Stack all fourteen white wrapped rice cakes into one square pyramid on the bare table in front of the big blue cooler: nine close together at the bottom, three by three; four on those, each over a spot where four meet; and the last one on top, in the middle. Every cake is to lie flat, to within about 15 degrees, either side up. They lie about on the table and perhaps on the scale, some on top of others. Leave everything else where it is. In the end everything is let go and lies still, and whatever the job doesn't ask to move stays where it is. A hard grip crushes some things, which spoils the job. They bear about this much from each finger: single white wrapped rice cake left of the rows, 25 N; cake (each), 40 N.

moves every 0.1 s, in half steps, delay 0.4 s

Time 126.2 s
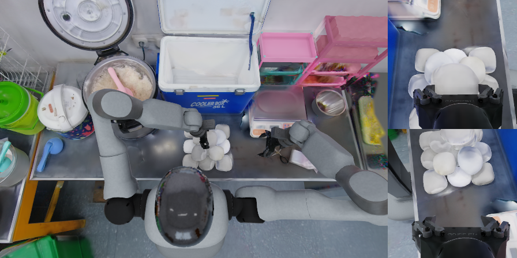C570 R584785331466594506517500599092e622656260 L525794341534594501501500400085e432661331

L498552502500500500504
L500538504e496538520
L498526502500500500490e490532515
L502510502
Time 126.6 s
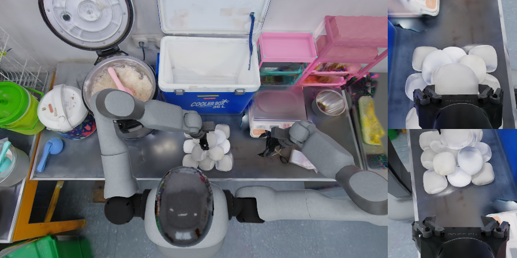C570 R584785331466594506517500599092e622656260 L525800340534594500501500400085e433665333

L502502504500500498504
L502498504
L502500502500498500490
hold
